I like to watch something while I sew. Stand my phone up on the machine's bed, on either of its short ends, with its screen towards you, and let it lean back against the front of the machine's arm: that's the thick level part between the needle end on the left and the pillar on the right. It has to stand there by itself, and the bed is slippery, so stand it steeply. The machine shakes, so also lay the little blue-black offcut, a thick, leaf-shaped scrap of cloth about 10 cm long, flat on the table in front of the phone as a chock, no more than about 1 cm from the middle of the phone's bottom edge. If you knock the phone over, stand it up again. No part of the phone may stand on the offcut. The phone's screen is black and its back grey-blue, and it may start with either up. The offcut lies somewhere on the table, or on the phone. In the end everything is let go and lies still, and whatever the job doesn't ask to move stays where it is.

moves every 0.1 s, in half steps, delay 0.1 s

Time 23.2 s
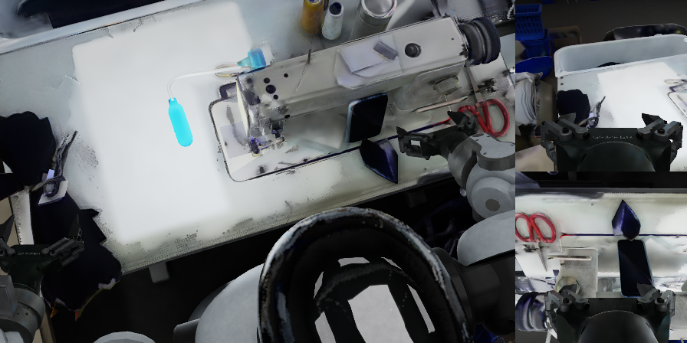C576 R572800348485581556405503470094e653681294 L415782309504561579600499496102e454733162

hold
hold
hold
hold
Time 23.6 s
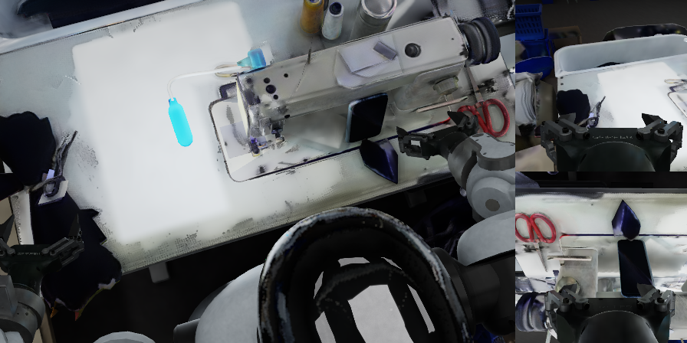C576 R572800348485581556405503470094e653681294 L415782309504561579600499496102e454733162

hold
hold
hold
hold
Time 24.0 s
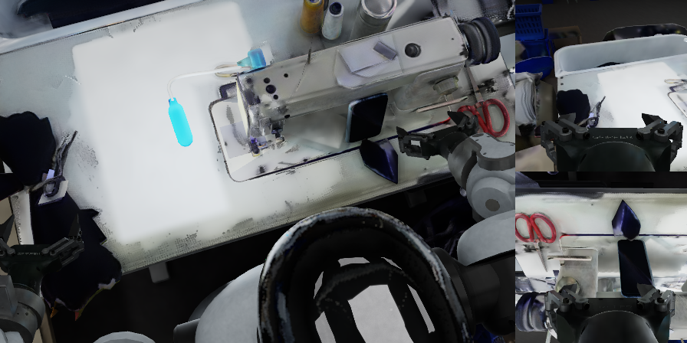C576 R572800348485581556405503470094e653681294 L415782309504561579600499496102e454733162

done
